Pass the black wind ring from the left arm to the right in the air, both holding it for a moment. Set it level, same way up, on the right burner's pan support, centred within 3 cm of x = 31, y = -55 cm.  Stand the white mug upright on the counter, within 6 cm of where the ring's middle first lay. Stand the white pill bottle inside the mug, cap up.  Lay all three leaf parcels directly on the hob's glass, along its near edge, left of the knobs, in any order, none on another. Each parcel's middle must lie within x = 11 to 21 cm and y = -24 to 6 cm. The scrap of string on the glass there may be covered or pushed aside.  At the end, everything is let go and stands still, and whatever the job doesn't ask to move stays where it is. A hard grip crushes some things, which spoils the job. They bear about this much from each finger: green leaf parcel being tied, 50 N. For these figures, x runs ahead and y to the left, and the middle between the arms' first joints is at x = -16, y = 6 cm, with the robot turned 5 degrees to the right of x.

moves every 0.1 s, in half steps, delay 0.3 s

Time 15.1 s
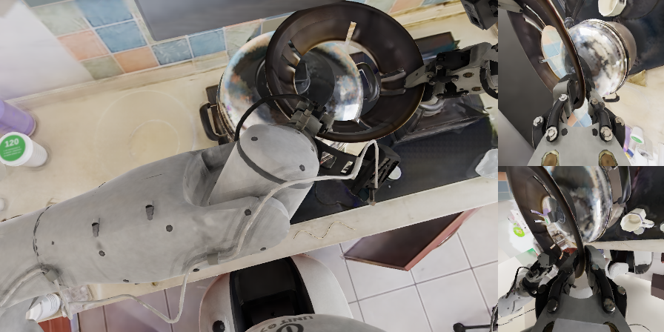C576 R565622314436575516573566481008e643590238 L526621298536576555461565435013e430586238

R499498502502502501495 L480494483497500497500
R500498500500500500495 L462480467494498492500
R518504501501508502495 L447480463492496485500
R538510505503516505495 L443490462491496483500
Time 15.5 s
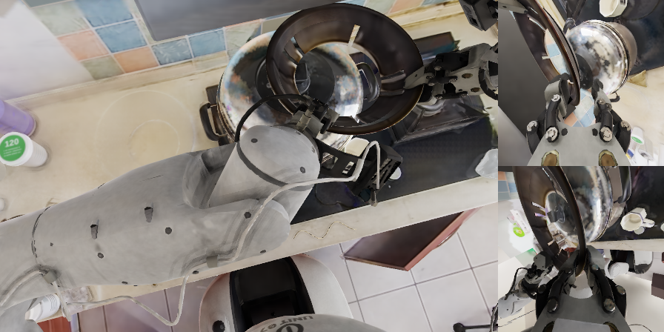C576 R565622314436575516573566481006e643590237 L525620297536576555462565435038e429586237

R554518508502518507495e525550468 L438504464489496480500e425522444
R558518507502516507495e523558467 L438510464489496480500
R563520507502518507495 L435518466487494479540
R559522506501516509495 L439520467488494478540
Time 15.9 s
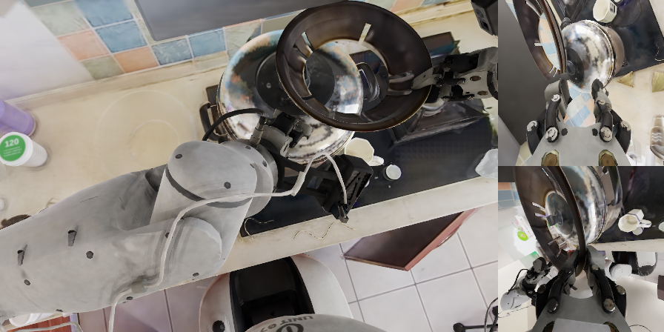C576 R570624315436574521570568476006e646596235 L515618290543575550470565430038e417588229

R556524507501516509495 L439522467489492476534
R558526507502516507495 L437524468489492476515
R560526508502516507495 L437526468489492476506
R558526507501516509495 L437528468488490478500
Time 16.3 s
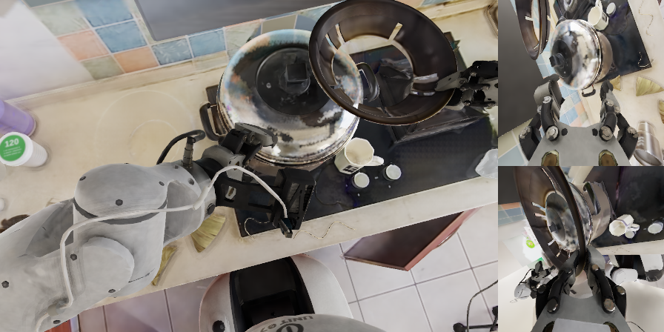C576 R583629317436571529564570469006e649609229 L503620283553571546483563424075e404595216

R558530509500516506495 L439530467488490478500
R558534509498516506495 L439530467491490476500
R556538509499518504495 L439532467491488476500
R556540509499518504495e501520471 L439534467491486476500
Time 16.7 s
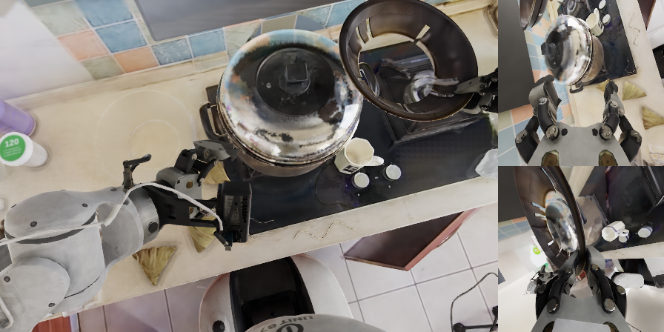C576 R595634318437568537558573464006e649622225 L491625277563564544498558419085e395601197

R554544508497518503495e503510470 L439532467492486477500
R554548508496518501495 L438534464492484477500
R550554507496518501495 L440534463492482477500
R550550509496518501495 L443536462492482477500
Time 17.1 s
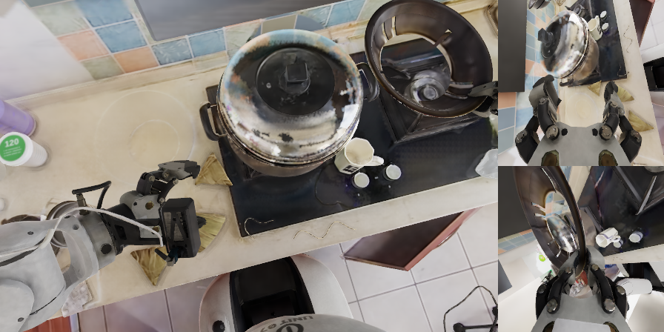C576 R606641320440567544551575457006e649629221 L480629270570554546514553416085e392603176

R548552508496518501495e501506482 L443536462492480477500
R545556510496518499495e501502482 L443536462495478475500
R542560507494516498495 L443534460497476476500
R539560508494516498495 L444536458494476477500
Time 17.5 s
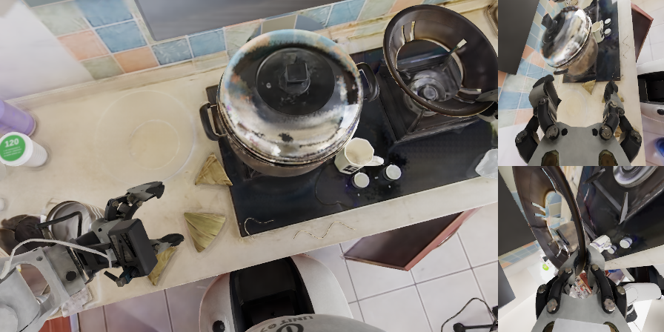C576 R616651322445568550545574449006e648632217 L468635264573543553533546418085e395599156

R537560509495518496495 L446536458496474480500
R537558509495518496495 L446534458498470480500e539454455
R535558509495516496495 L449534455498470480500e536452463
R534560511497516497495 L448540453495470482500
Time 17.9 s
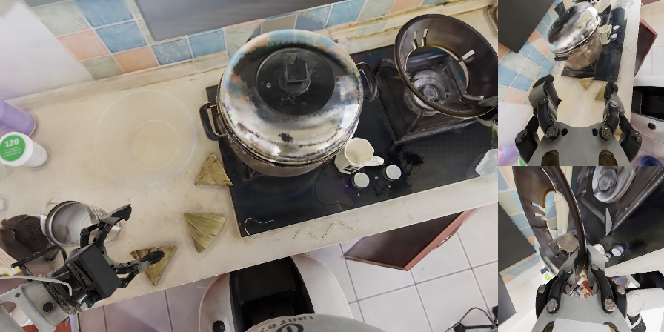C576 R625663324453570554540571442006e648633214 L457640256570532565553538424085e402592142

R530560511499516496495 L449538455495466482500
R529560513497516495495e499506498 L448536457497466482500
R526556512500514494495e499502498 L449534455496466484500
R524554510499514491495 L446536456496464486500
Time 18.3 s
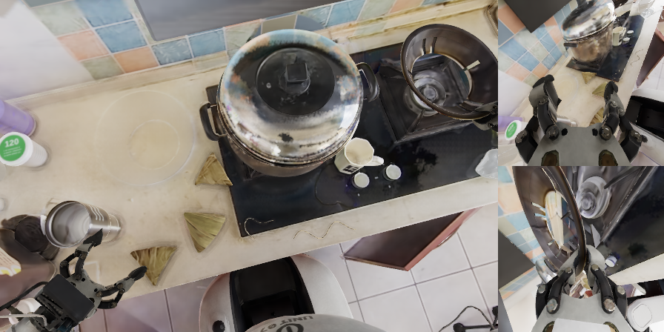C576 R633675327462573557535568436006e647636214 L446646248558523578572530438085e409585134

R515546505499512496495 L446536458497462489500
R509534505501510498495 L446536456495462490500
R503514505 L446536456495462490500
R499504502 L446536456495462490500e507490498
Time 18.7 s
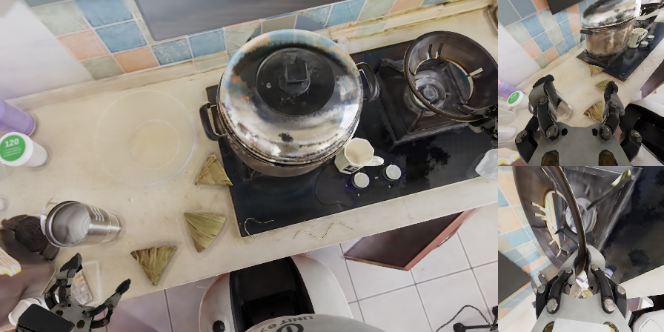C576 R638685329472575560531566432006e647638213 L435652240539518590588521458085e414581130

Re506486500 L446538458494462492500e504492501
Re506484500 L446540456492462493500
L448538459492462491500
L447534461494462492500
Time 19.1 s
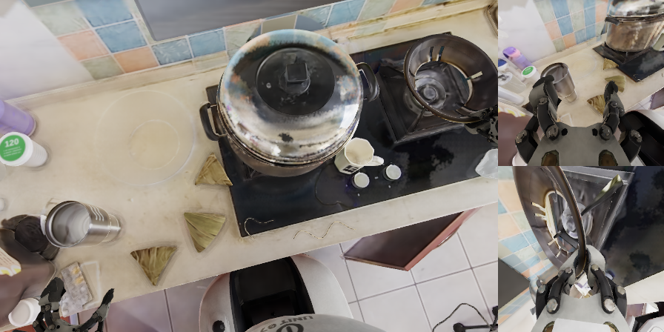C576 R639689329474575561528567431006e646640213 L424658232514518597597515483085e416579129

L447534461494462494500
L445534460492462493500
L447534461492462493500
Re506484500 L447534463492462493500
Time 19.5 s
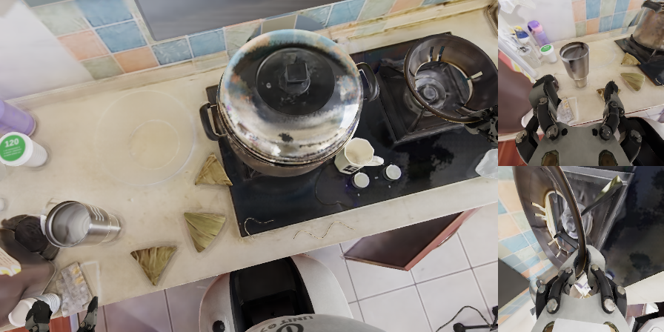C576 R639689329474575561529566431006e647638213 L413666224488523597599509510085e417580127

Re508482500 L448534463492462491500
L450534466494462492500
L452532466494464492500
L458528473494468492500
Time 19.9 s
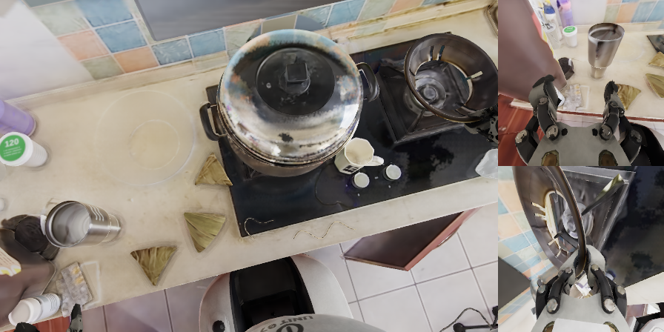C576 R639689329474575561528567431006e647637213 L401673216464530588593506536085e419583125

L470518480495478494500
L477514485497482495500
L477514485497480495500
Re506484502 L481514488497482495500
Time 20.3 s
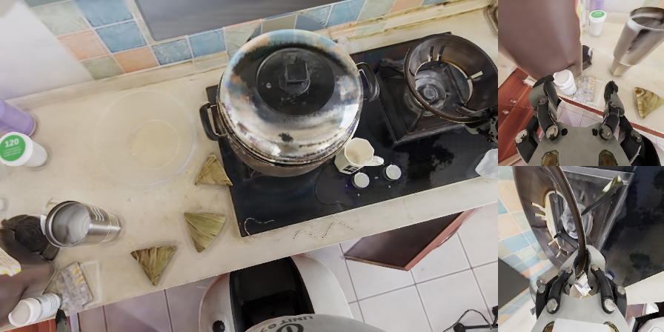C576 R639689329474575561529566431006e647636213 L391679210445536576582504557085e420587122

Re506482502 L488510492499490498500
L490508493499492498500
L488508490499490498500
L490506493499490498500
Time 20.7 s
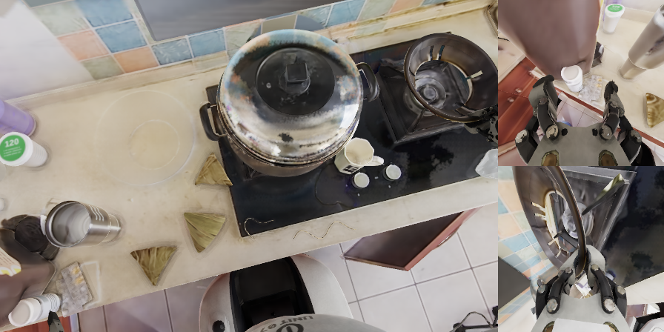C576 R639688329474575561529567431006e648635213 L387681207438539568575503567085e421590121

L492508493499490496500
L494506494501494496500
L494504494501492498500
L492506493499490496500
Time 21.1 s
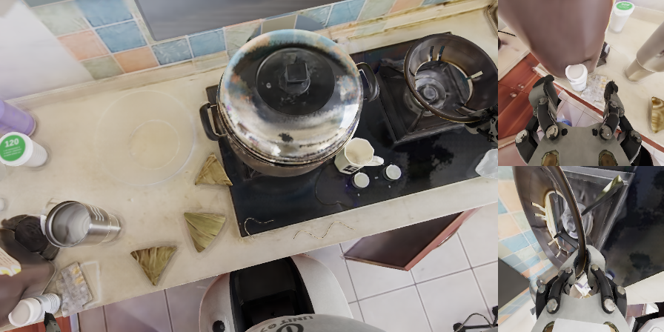C576 R639689329474575561529566431006e648634213 L385683205434541563570502571085e421591120

Re504486501 L496504499499494496500e495502503
Re504488501
hold
hold
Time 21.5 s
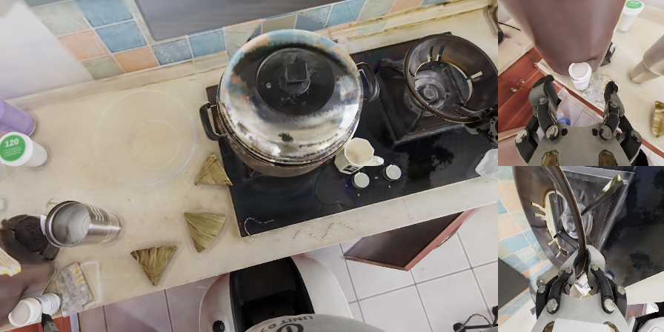C576 R639689329474575561529567431006e648634213 L383684204432542560566500575085e422593120

hold
hold
hold
hold
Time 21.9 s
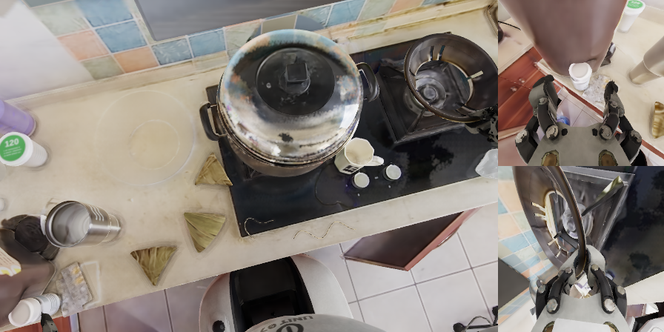C576 R639688329474575561529566431006e649632213 L383684204432543559566500575085e421592120

hold
hold
hold
R496506501504498493495 L485516514
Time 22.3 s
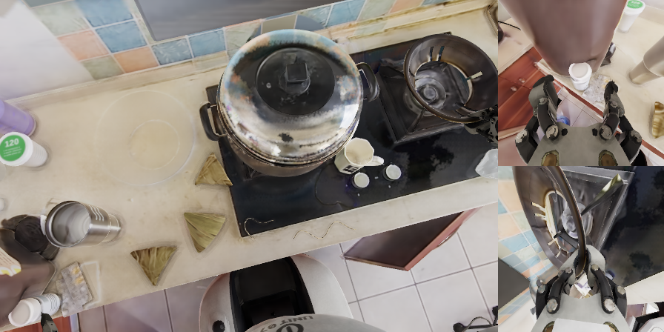C576 R639689329474575561529566431006e649633213 L383684204432543559566500575085e420593120

R490514499510496488495 L470532530
R485532495509496490495 L461542540
R489546495507498492495 L459542540
R493538496 L466534529
R494524498 L475524522
R498512501500500500525 L486516512500500500460
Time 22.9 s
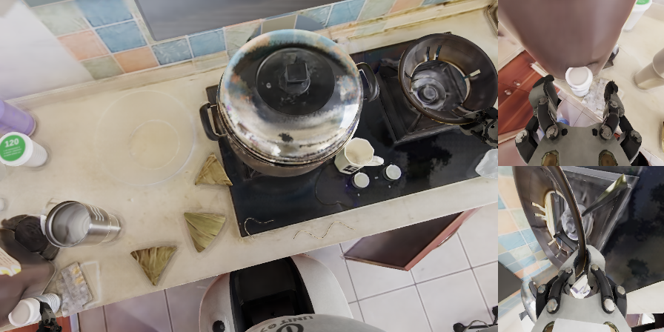C576 R638692330478573565535568436006e648634211 L377690210432543559566500575085e415599124

R501514498498500499525 L493508508500500500460
R501512496498500499519 L498504501500500500461
R503508497 L498504499500500500476
R505498491 L499504498500500500476
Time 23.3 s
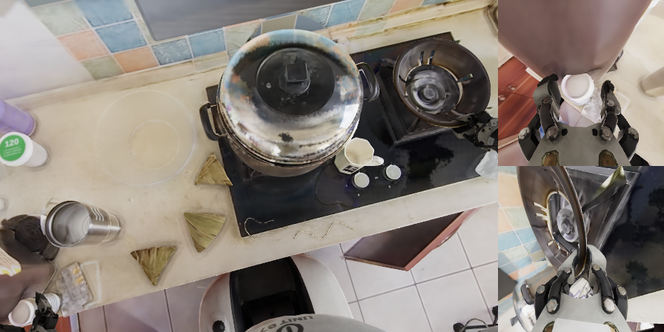C576 R637696330479572566536569437018e648635211 L373694214432543559566500575066e411604127

R507488485 L499504498500500500476
R508476473 L504500493
R511466466 L511496491
R512456460 L517488486
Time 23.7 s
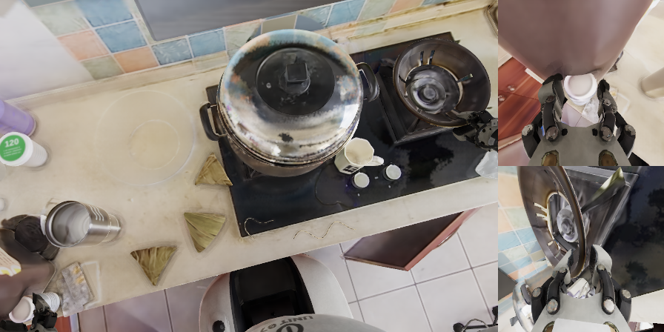C576 R637695329479572566536569437029e648635210 L373694214432542560566500575059e411605128

R513452458 L518482489
R510466467 L512484493
R509468469 L516474495
R511464466 L521460492
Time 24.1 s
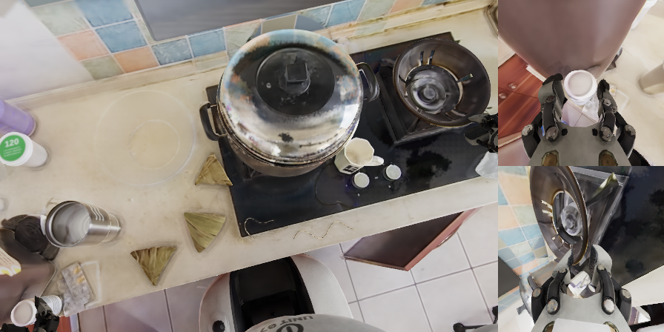C576 R639687323479572566536569437029e648635204 L375693212432543559566500575059e412603126

R510476476 L519462493
R505498489 L511474497
R502508494 L506482500
R502508494e505488497 L504484501
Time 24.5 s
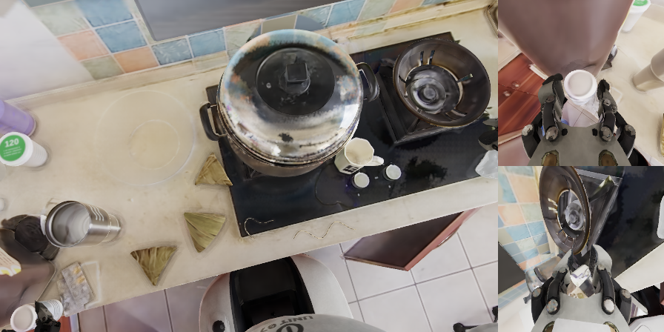C576 R641678318479572566536569437029e647635198 L379688211432543559566500575059e415599124

R502508494e505486497 L504484501
R502508494 L504484501
R501504498 L504486499
L504488501
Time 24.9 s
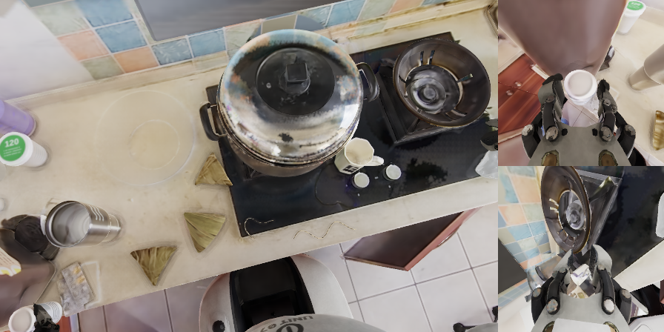C576 R641678317479572566536569437029e648634198 L380685211432543559566500575059e417596122

L502492501
L499494502
hold
hold
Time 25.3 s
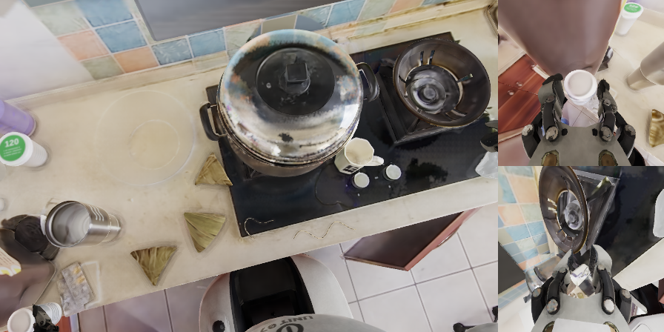C576 R641679317479572566536568436029e648634197 L381683210432543559566500575059e419595122

hold
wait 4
R496500499505490497540
R492500498512480493540
R488504492515474492540
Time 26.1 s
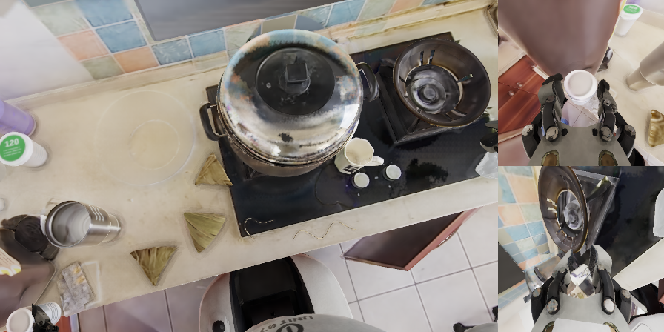C576 R641679317479572566536568436029e648633197 L381682211432543559566500575059e419595121

R483506486517470493540
R477508485517470493532
R476508484516470495517
R472508483518470495500
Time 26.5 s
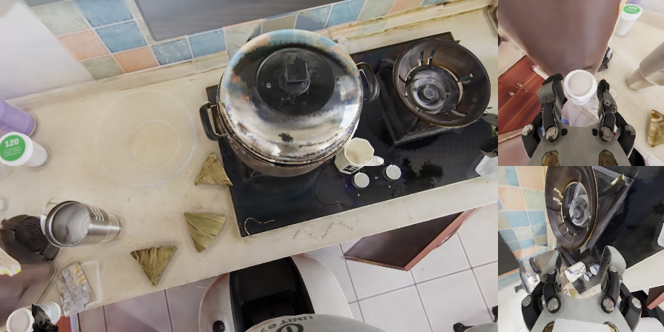C576 R638678317471567569549572451080e648632196 L381682211432543559566500575059e419595121

R472510483518470495500
R468510482518470495500
R467508484518470495500
R467508486518470495500
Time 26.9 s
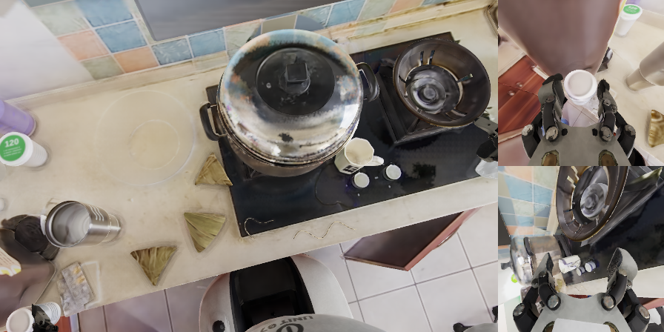C576 R633678315458558570561575475103e648633194 L381682211432542559566500575059e419595121

R467508486521470494500
R464508487521470494500
R462508486519470493500
R460506488519470491500
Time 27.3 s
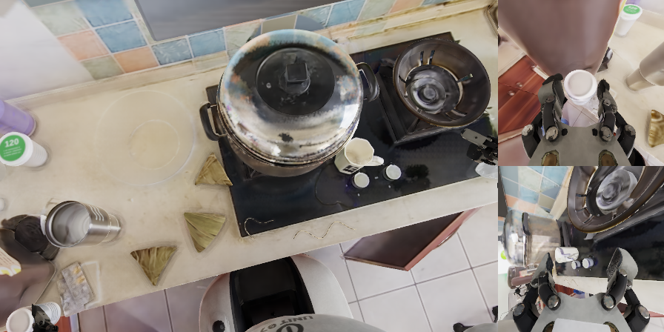C576 R625679312445549567567574501103e647634194 L381682211432542559566500575059e419595121

R460506488519470491500
R457506491520472489500
R456508493521472487500
R450506491521472486500
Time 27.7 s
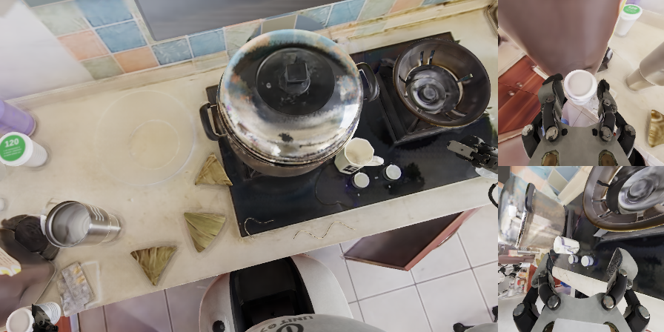C576 R617680309433543560568568527103e647634195 L381682211432542559566500575059e419595121

R448506492522472484500
R441504494520474481500
R439504496519474479500e493520510
R433502494518474476500e493520510
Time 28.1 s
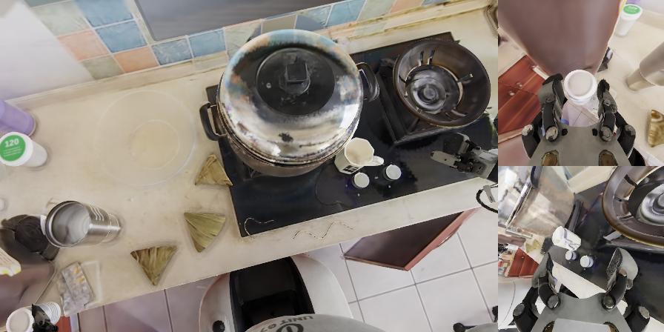C576 R609681307426542553567555550103e647635198 L381682211432542559566500575059e419595121

R430502495517476478500
R426500496517476478500
R426502494516476476500
R453498496510484486500
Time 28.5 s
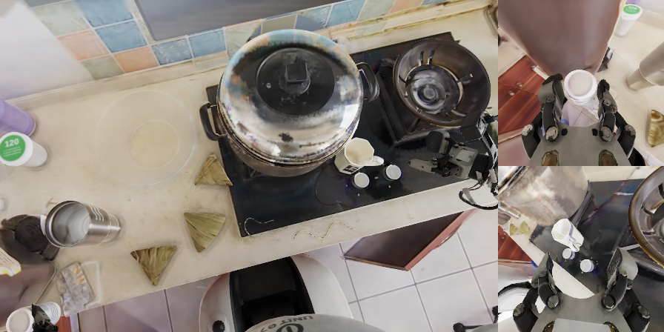C576 R597683306425548545564537568103e647638200 L381682211432542559566500575059e419595121

R459498496508486488500
R459502498509484484500
R453498496510482486500
R463500497508486488500
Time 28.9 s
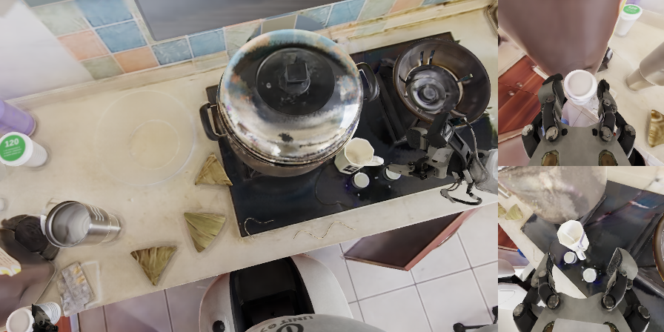C576 R586683305426555539558522579103e647638204 L381682211432542559566500575059e419595121

R470500497507488490500
R475498499507490492500
R480500498504492493500e507482517
R485500500504494495500e506482514
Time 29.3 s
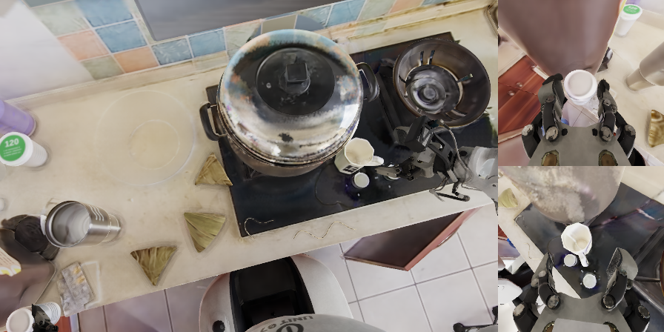C576 R579684305428560535551511585103e648636208 L381682211432542559566500575059e419595121

R489502496504492495500
R489502496504492495500
R484500497504490493500
R488500498504492495500
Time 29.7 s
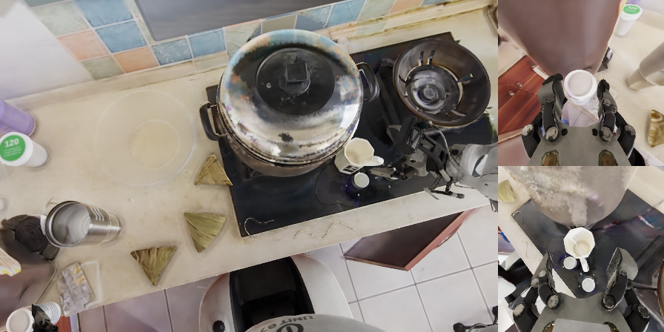C576 R575684305429562533546506588103e648634211 L381682211432542559566500575059e419595121

R492498500504492495500
R494500498504492495500
R496498501503496497500
hold
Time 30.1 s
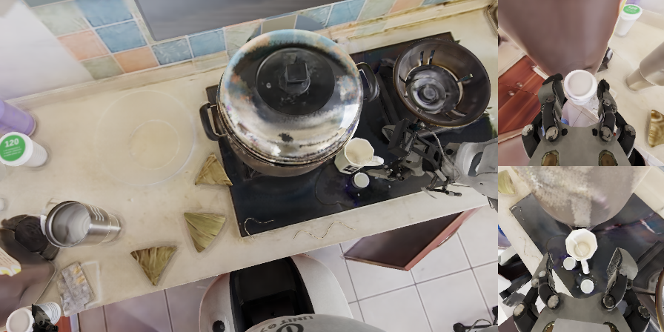C576 R573684304429564531542502591103e649632213 L381682211432542559566500575059e419595121

hold
hold
hold
hold
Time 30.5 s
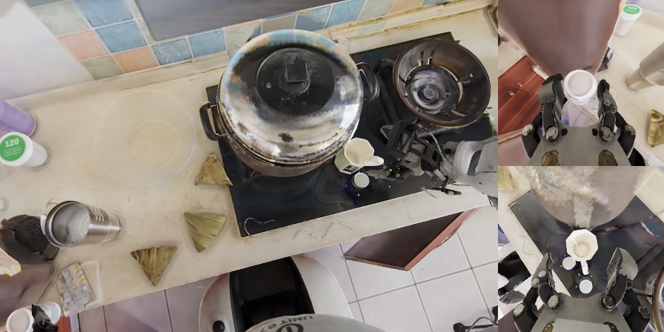C576 R573684304430564530539500592103e649631215 L381682211432542559566500575059e419595121

hold
R486522504
R474542509
R472554510
R473554513500502500500
R482542511
R485528508
R491512508500500500460
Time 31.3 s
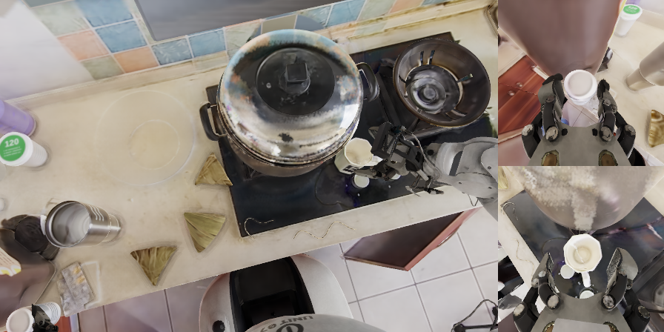C576 R568692306430564531540500592103e649629220 L381682211432542559566500575059e419595121

R494508505499500502460
R499502504499500502460
R500504500500500500470
R501504498500500500470
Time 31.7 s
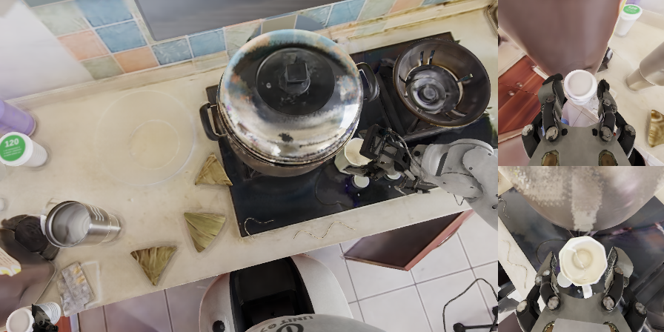C576 R565697307430564531540500592087e647632223 L381682211432542559566500575059e419595121

R501504498498502499470
R503494497
R506484495
R512466495
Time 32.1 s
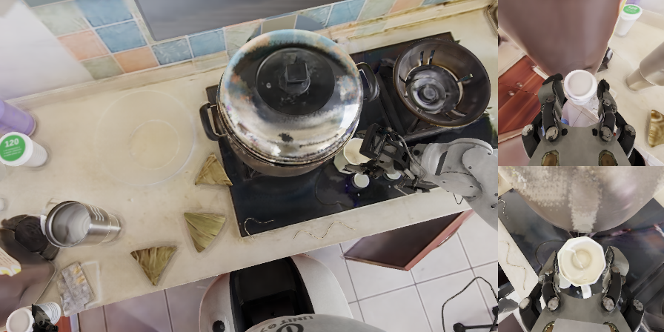C576 R565697308430564531540500592081e647632223 L381682211432542559566500575059e419595121

R514450496
R515444492
R514446488
R509466492
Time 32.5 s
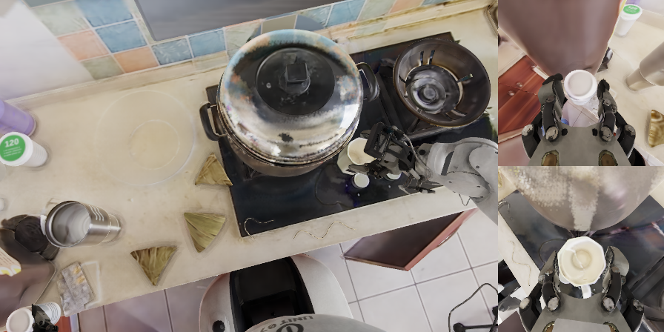C576 R567693307430565531541501591081e649628222 L381682211432542559566500575059e419595121

R499482502
R498496501
R498496501
R498494501
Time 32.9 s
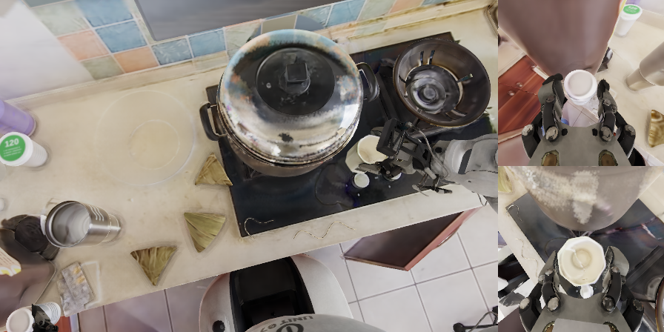C576 R569685305431565531541500591081e650627218 L381682211432542559566500575059e419595121

R498494501
R498496501
hold
hold
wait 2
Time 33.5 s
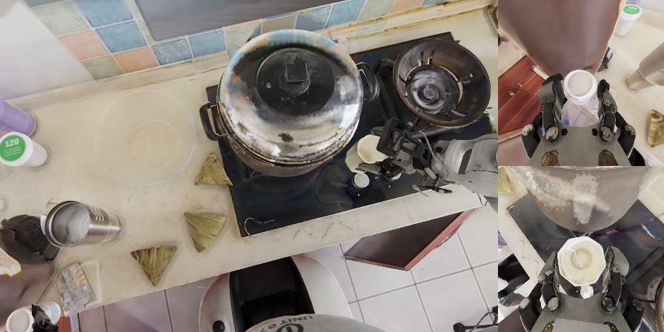C576 R569685305430565531541500591081e650627217 L381682211432542559566500575059e419595121

R482504478501500504490
R465508458500500506490
R452512444500500508490
R452510446500500508490
R450510445500500508490
R447510446500500508490
R445508448498498508490
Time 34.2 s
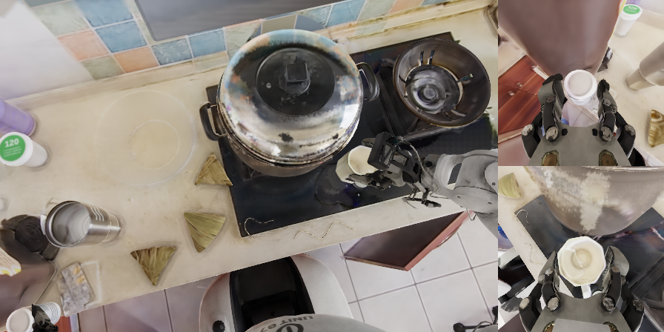C576 R562686298428562531541502591081e649631212 L381682211432542559566500575059e419595121

R442508449498498506490
R441506453500498506490
R439502452500498506490
R438500458501498504490
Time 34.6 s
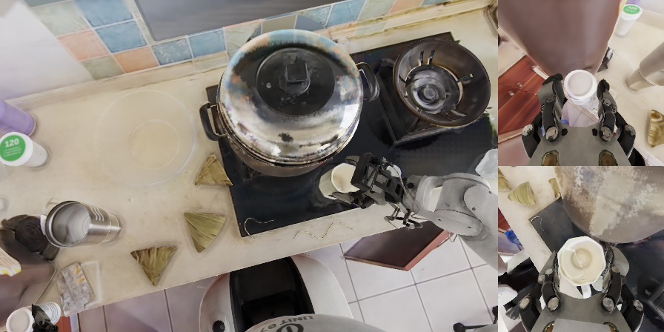C576 R552688288425558531541504591081e648635208 L381682211432542559566500575059e419595121

R435498461501496504490
R433496467e480542511
R432494471e470556508
R425488479
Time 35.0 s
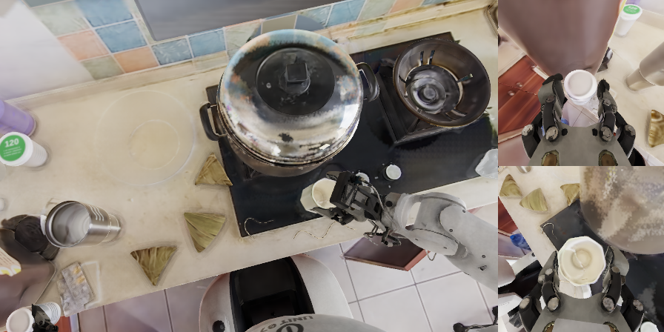C576 R540689279423556531540505591081e647638208 L381682211432542559566500575059e419595121

R423486485503496503490
R423482491
R424482496502498499490
R422480501
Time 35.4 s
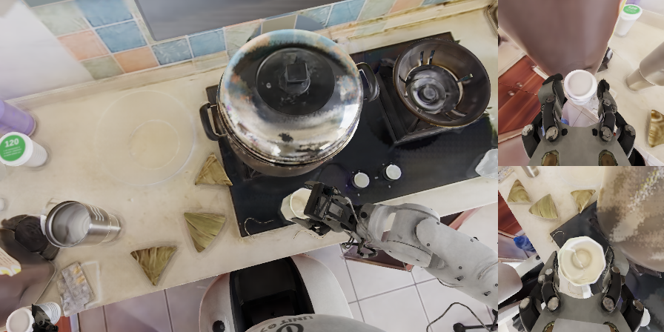C576 R527689274423556530539505592081e641649211 L381682211432542559566500575059e419595121

R421478505504498499490
R425482513
R424484515502498499490
R425486519501500496490
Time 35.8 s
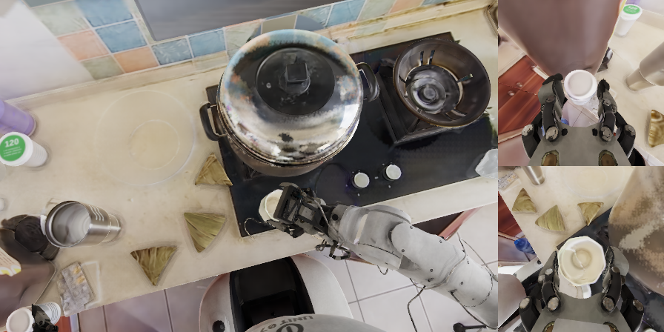C576 R513687273423557530538503592081e629662216 L381682211432542559566500575059e419595121

R427486521
R426484523503500497490
R429488526e412522534
R427490526501500498490e413516532
